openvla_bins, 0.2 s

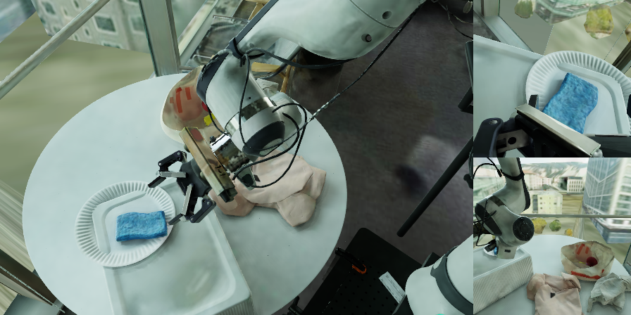R -163 102 708, -79 58 16, -52 -80 30, 87. Camera 862, 0 -63 -78

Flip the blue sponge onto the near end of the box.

128 129 131 115 146 145 255
